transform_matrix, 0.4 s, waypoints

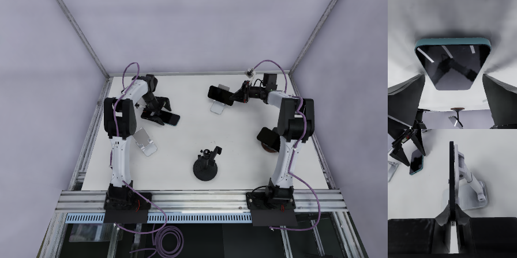R 503 -180 91, 34 91 -23, 79 -41 -45, 7. L 438 181 15, -5 -17 -98, 94 -35 1, 90. Camera -127 5 847, 50 2 -87, 0 -100 -2
right matrix: 0.505 0.792 0.342 0.503 0.025 -0.410 0.912 -0.180 0.863 -0.452 -0.227 0.091; gripper: 0.007
left matrix: 0.342 0.938 -0.051 0.438 0.923 -0.346 -0.170 0.181 -0.177 0.011 -0.984 0.015; gripper: 0.090

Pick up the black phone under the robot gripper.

right matrix: 0.507 0.790 0.346 0.503 0.021 -0.412 0.911 -0.179 0.862 -0.455 -0.226 0.093; gripper: 0.084
left gripper: 0.029
